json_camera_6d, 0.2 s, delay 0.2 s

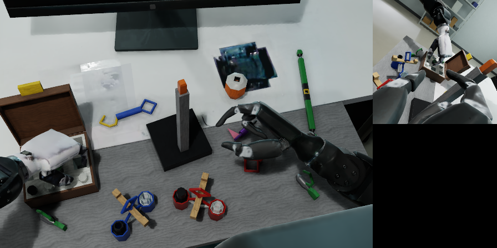R 65 19 706, -96 26 6, -27 -96 -13, 29, tips 3 88 173, 5 141 185, -7 91 119, -27 92 121, -46 95 119. L -230 99 844, 22 58 78, 52 -75 41, 33, tips 14 101 164, 16 158 170, 22 103 108, 41 105 108, 58 110 104. Camera 868, 0 -48 -88
{"right": {"position": [0.065, 0.019, 0.706], "rotation": [-0.026, 0.138, -0.990, -0.266, -0.956, -0.126], "gripper": 0.029, "thumb": [0.003, 0.088, 0.173], "index": [0.005, 0.141, 0.185], "middle": [-0.007, 0.091, 0.119], "ring": [-0.027, 0.092, 0.121], "little": [-0.046, 0.095, 0.119]}, "left": {"position": [-0.230, 0.099, 0.844], "rotation": [-0.824, -0.323, 0.466, 0.524, -0.747, 0.408], "gripper": 0.033, "thumb": [0.014, 0.101, 0.164], "index": [0.016, 0.158, 0.170], "middle": [0.022, 0.103, 0.108], "ring": [0.041, 0.105, 0.108], "little": [0.058, 0.110, 0.104]}}

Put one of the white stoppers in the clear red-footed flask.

{"right": {"position": [0.065, 0.019, 0.706], "rotation": [-0.026, 0.137, -0.990, -0.266, -0.956, -0.125], "gripper": 0.034, "thumb": [0.003, 0.089, 0.173], "index": [0.005, 0.140, 0.185], "middle": [-0.007, 0.091, 0.119], "ring": [-0.027, 0.092, 0.121], "little": [-0.046, 0.095, 0.119]}, "left": {"position": [-0.229, 0.099, 0.846], "rotation": [-0.822, -0.329, 0.466, 0.530, -0.743, 0.410], "gripper": 0.031, "thumb": [0.014, 0.102, 0.164], "index": [0.016, 0.158, 0.170], "middle": [0.022, 0.103, 0.108], "ring": [0.041, 0.105, 0.108], "little": [0.058, 0.110, 0.104]}}
